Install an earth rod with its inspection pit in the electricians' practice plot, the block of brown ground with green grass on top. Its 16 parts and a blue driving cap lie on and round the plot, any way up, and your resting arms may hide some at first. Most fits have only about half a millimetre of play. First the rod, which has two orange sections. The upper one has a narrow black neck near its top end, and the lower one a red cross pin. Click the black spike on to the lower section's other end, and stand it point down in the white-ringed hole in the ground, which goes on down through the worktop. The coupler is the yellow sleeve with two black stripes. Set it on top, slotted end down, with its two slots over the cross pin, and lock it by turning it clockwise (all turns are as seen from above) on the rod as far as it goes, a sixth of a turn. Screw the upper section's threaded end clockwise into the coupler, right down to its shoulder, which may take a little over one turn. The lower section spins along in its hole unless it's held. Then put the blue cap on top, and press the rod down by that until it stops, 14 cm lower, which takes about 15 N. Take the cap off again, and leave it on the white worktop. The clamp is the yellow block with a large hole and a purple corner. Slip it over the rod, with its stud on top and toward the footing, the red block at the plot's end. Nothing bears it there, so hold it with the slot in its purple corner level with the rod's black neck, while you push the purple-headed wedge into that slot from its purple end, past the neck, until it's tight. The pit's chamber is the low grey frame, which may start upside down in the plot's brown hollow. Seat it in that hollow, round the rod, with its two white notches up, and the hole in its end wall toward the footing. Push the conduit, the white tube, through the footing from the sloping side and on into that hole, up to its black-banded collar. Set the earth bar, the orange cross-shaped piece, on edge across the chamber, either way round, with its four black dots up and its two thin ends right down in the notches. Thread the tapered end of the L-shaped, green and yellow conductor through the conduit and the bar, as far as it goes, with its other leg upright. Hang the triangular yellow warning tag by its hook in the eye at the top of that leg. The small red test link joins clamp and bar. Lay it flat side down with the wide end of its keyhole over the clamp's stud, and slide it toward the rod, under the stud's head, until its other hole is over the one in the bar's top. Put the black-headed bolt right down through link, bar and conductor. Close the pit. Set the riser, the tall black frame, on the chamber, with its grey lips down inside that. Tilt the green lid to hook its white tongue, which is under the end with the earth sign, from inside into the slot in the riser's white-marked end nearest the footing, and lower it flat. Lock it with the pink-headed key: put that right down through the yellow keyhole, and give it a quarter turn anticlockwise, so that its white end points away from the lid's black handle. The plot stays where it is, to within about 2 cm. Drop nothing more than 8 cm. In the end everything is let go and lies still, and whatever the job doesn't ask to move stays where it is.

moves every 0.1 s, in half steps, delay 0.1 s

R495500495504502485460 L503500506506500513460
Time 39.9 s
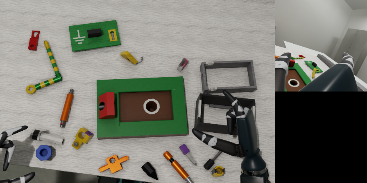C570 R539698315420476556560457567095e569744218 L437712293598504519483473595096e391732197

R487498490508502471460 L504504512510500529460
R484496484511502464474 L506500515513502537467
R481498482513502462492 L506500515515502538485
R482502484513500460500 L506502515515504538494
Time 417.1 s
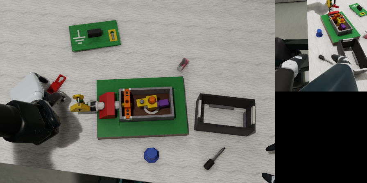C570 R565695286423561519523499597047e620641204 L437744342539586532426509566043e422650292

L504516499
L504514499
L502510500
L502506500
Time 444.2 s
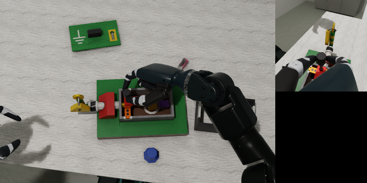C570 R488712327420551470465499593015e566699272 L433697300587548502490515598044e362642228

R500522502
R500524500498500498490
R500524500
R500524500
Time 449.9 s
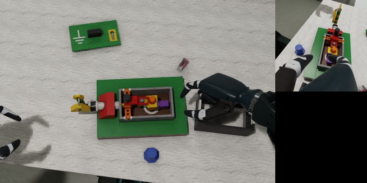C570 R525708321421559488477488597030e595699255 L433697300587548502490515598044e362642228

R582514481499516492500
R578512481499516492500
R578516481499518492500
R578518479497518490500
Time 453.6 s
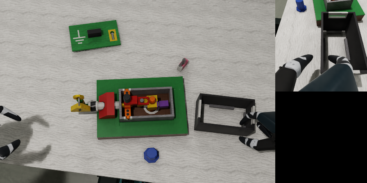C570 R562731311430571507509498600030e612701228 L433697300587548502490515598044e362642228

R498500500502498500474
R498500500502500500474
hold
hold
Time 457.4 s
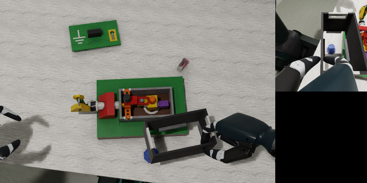C570 R529701294429566478475505597004e612679243 L433697300587548502490515598044e362642228

R449440541505502495500e466390549
R447450543503504492500
R440456548503504490500
R438456549505504489500
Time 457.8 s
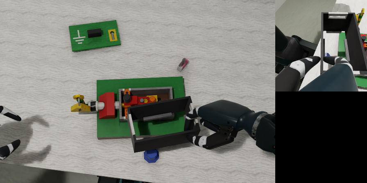C570 R520694300430567477477510597004e605659252 L433697300587548502490515598044e362642228

R447470560507508489500
R459488572505512489500
R469498567505510491500
R481522557503510494500
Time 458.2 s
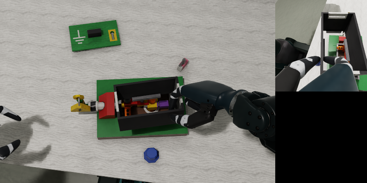C570 R512691311433572481484511598004e595647260 L433697300587548502490515598044e362642228

R491542556501512496500e461496527
R498546549499512496500e469496522
R500548528500506498500
R492542513
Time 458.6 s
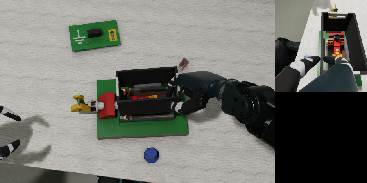C570 R512698320434574486492512599004e589646265 L433697300587548502490515598044e362642228

R497546506e489508510
R501548504e487498508
R501526504
R495510509
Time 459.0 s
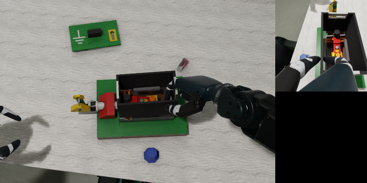C570 R511707320434573485492513599004e587647266 L433697300587548502490515598044e362642228

R495510509
R499518506e485486506
R501520504e481480507
R503518506
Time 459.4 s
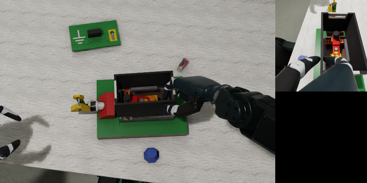C570 R511709320433572485492512599004e586647267 L433697300587548502490515598044e362642228

R495506509
R495510507
R499510506e489494506
R499506504e488492504
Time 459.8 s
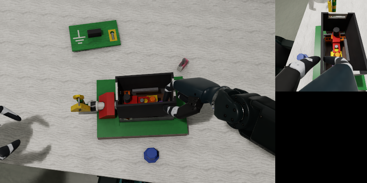C570 R511711320433573486492512599004e584645267 L433697300587548502490515598045e362642228

R501504506
R497496508
R497498508
R497498506
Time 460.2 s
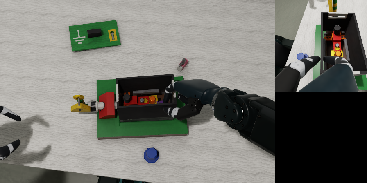C570 R511712320433573485492512599004e583645268 L433697300587548502490515598045e362642228

R499498504
hold
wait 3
R502498500504502497500
R504496501505502495500
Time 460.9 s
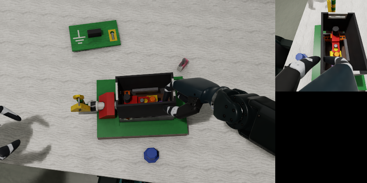C570 R511712321433573487492510599004e583645268 L433697300587548502490515598045e362642228

R504500497
R504506497e488482502
R504512499e486484502
R500510500
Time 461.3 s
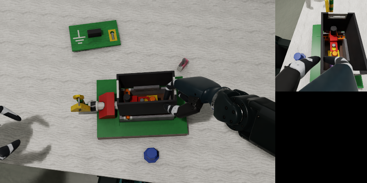C570 R511712322434574489493509599004e582643268 L433697300587548502490515598045e362642228

R498510500
R500512498
R496508501
R493504505e483492506
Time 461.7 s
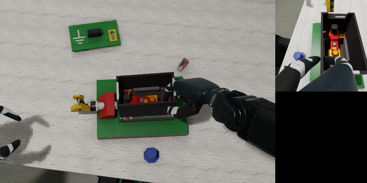C570 R511713322435575489493509599004e581642268 L433697300587548502490515598045e362642228

R491502505e481488507
R491498505
R496500501506500503500
R499506496511500507500
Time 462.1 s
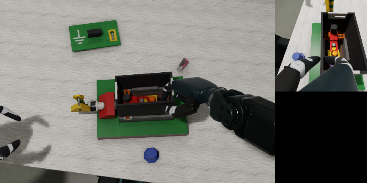C570 R510714322435575489493509599004e579642269 L433697300587548502490515598045e362642228

R503510492513500508500
R503510492511500509500
R505514491507502507500
R507516491505502505500
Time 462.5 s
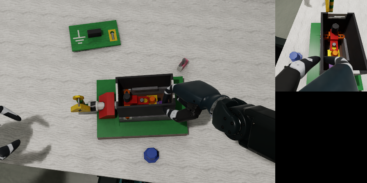C570 R511716321432573494493501600004e582644268 L433697300587548502490515598045e362642228

R507516491505500505500
R505514493
R507514491
R509516491498502498500
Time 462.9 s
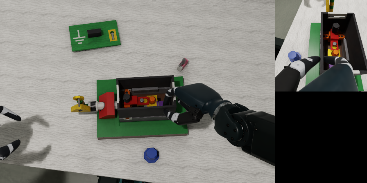C570 R511717320430571497492497600004e584646268 L433697300587548502490515598045e362642228

R507516493e498498500
R505512495
R506508497
R506508497
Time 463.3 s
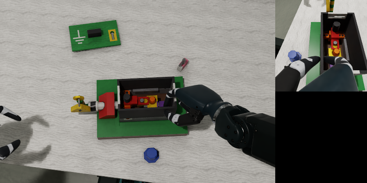C570 R512718320430571497493497600004e584646268 L433697300587548502490515598045e362642228

R503508496
R503506496
R504506497
R504506497
R504504497
R504504499
R502502500
hold
R500500500500500500527
R500500500500500500527
R498498500500500500516
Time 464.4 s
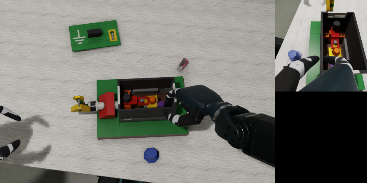C570 R512718320430572497494497600013e584646268 L433697300587548502490515598045e362642228

R492494501502498502506
R492494501
R494494499
R496496499
R496496499
R496498501
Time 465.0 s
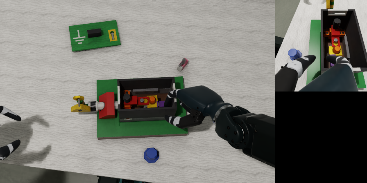C570 R513719320431572497494498600020e584646268 L433697300587548502490515598045e362642228

hold
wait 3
R504492499 L506500513503504506486
R506484499 L510500527504508512486
R512472502 L518502546506512517495
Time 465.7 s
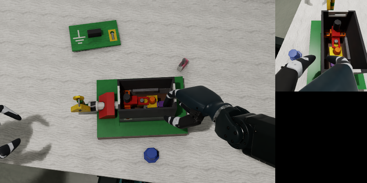C570 R512718319430572497493497600020e584645267 L433697301587550501490514598040e363642230

R516464500 L522500560509516521500
R522456501 L527504569509518523500
R526454499500502502500 L530508573509518523500
R522458499 L528508561507514519500
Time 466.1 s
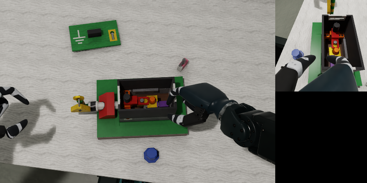C570 R514713319431572497492497600020e586642265 L436699313579561496498509600036e368639243

R529462490499504510500 L528512559504512518500
R534464483498504518500 L529516565504512518500e537504568
R545466478497506523500 L530516571506512517500e542510569
R537480487498508512500 L520514544504508512500
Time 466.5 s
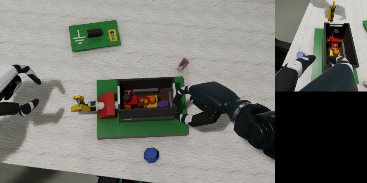C570 R518704317425566497493496600020e591639260 L441700325571571493505504600036e375637255

R544484480498508512500 L520520542502506512500
R552476469500506518500e563518443 L521524554502504514500
R563472461503506522500e573524430 L527526569504506516500
R553486477500508512500 L522516541503506510500
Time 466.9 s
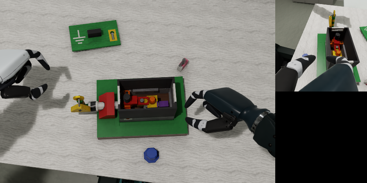C570 R525699313418557499495494600020e600641252 L444704336564576493507503600036e382638265

R555492474501508506500 L520520542501504508500
R558486464505506505500 L521524554501502510500
R565478457507506507500 L527530567502500512500
R551484477504508503500e540516440 L525522539501502508500e531524534
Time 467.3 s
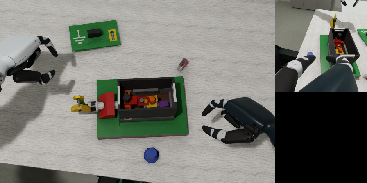C570 R534695307415552503498491600020e608642242 L447707346559581494508501600036e389641273

R551490475504508499500e538516438 L521524539501500506500e528530530
R560494464505508495500 L519530552501498506500
R571494454505510493500 L523538564501496510500
R553496473503510496500 L523528537499498506500
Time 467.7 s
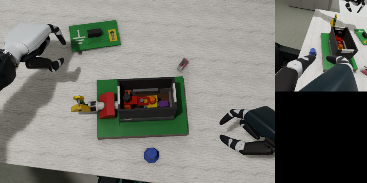C570 R543693301415552508501486599020e615644230 L451712356555584496507500600036e396645280

R551496473505510491500 L523528537499496504500
R558498464506510485500 L521532552499492504500
R567494457506512483500 L522538562501490504500
R551496473503510490500 L523530535
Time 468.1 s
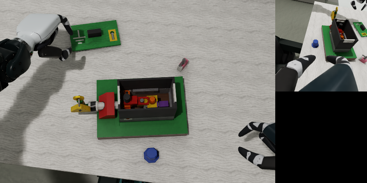C570 R552693294420558514504483598020e619644219 L454717366552586499503500600036e405651287

R547500473501510490500 L521532536498492502500
R552510467500512484500 L521536548496488503500
R557512460500514482500 L522542560498484502500
R541506474499512490500 L525532533498492500500
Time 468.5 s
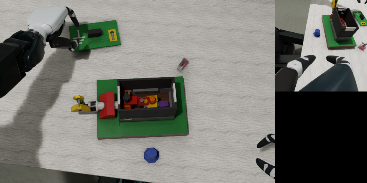C570 R561694289427566519508481598020e621644208 L457722375550587502496500600036e415658291

R521500489500506498500 L522534525498490500500
R510500497 L516532528498484498500
R504502497 L510532531498482500500
R501502496 L517530518496490501500
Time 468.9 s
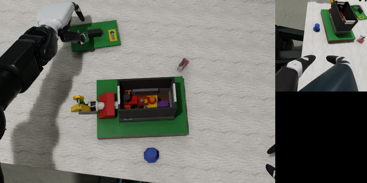C570 R565694287430568522511480597020e621645203 L460727382549587506487501599036e424665294

R502502498 L513528508
L508526503
L506524499
L506522499
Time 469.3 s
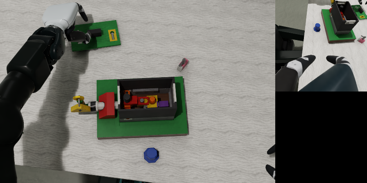C570 R565694286430568521511481598020e621645203 L461732384548587507483501599036e430671295

L508518499
L506518499
L506520499
L506514499
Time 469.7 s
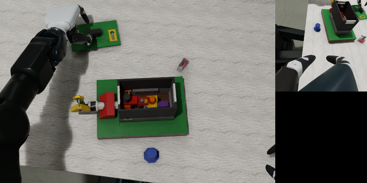C570 R565695286430568521511481598021e621645203 L462735384549587507483501599036e432674295

L506510497
L504504497
hold
hold
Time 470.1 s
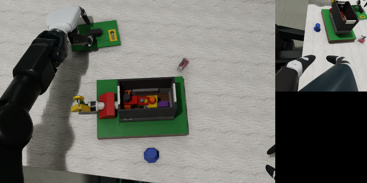C570 R565695286430568521511481598021e621645203 L462736384549587507483502599036e433676295

L504510497
L506518497
L506518497
L508516499
L506514501
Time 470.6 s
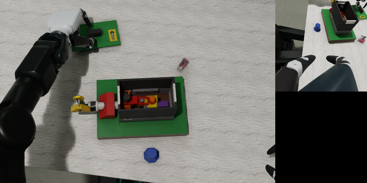C570 R565695286430568521511481598021e621645203 L463739384549587507483502599036e434678294

L506516501
L506516499
L504514499
L504512499
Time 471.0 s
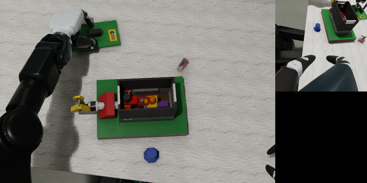C570 R565695286430568521511481598021e621645203 L463741384549587507483502599036e437681294

L502508500
L504504497
Le492496501
hold
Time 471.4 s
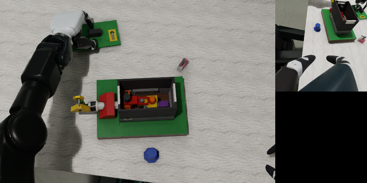C570 R565695286430568521511481598021e621645203 L464742384549587506483502599035e438683294

hold
hold
hold
hold
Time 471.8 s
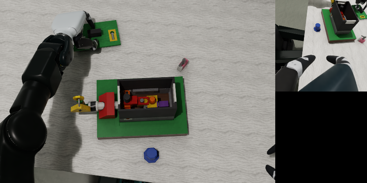C570 R565695286430568521511481598021e621645203 L465742384550587506483502599035e438683294

L498500500502500500468
L498500500502500500468
L498500500500500500493
L498500500500500500492
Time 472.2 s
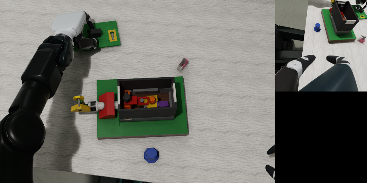C570 R565695286430568521511481598021e621645203 L465742384550586507484502599014e438683294

L500500500500500500492
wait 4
L500492500
L500486500
L500476500
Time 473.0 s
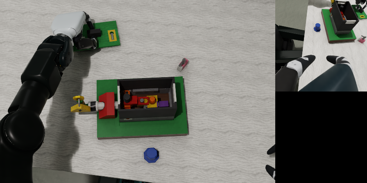C570 R565695286430568521511481598021e621645203 L464742384550587506483503599014e437682294

L500466502
L504450501
L506442497504504497492
L514436486503508492492
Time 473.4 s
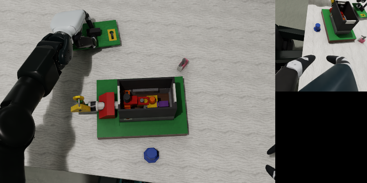C570 R565695286430568521511481598021e621645203 L465738382549587505484504599014e433676294

L519432477502510488492
L527424464504512483492
L537416457504512481492
L541416448503510479492
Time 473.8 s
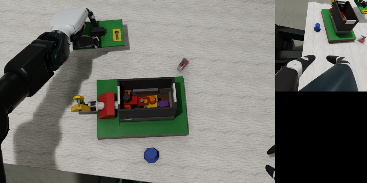C570 R565695286430568521511481598021e621645203 L470727376556583502492503600014e424665294

L543416446503508479492
L547422441504506481492
L548424439502504482492
L552430434502502484492
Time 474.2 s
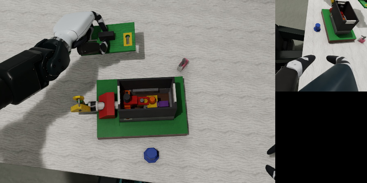C570 R565695286430568521511481598021e621645203 L478713365565576500497503600014e415655291

L553434432502502484492
L551444433502502488492
L548454439501502492492e509450491
L540464450501502494492e517448492
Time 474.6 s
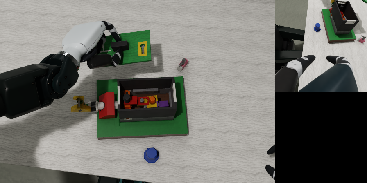C570 R565695286430568521511481598021e621645203 L488703353572569500497503600014e412648289

L540466450
L545468445504500497492
L545476445
L549482443e544454496
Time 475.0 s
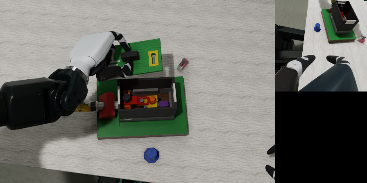C570 R565695286430568521511481598021e621645203 L494698343574568502496501600014e415641288

L547486441503500504492e556444494
L543488448505502505492
L541498456505504505492
L529514464e548476500
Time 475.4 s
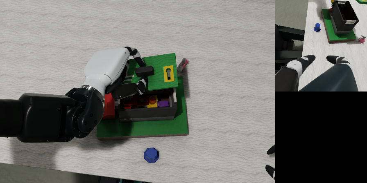C570 R565695286430568521511481598021e621645203 L502696333573568503496500600014e423634288

L522516471501500504492e548476498
L517512478
L511510488
L505516495e528488496
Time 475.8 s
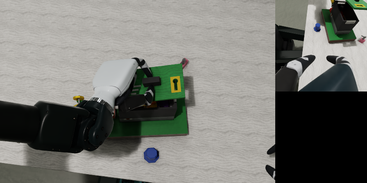C570 R565695286430568521511481598021e621645203 L506699329572570503497499600014e431631288

L500518498e532484496
L498516500
L500510502
L500512502
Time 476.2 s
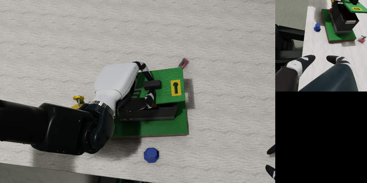C570 R565695286430568521511481598021e621645203 L506702328572570503497500600014e435630287

L500514500e531484494
L500510500e531482492
hold
L502494502
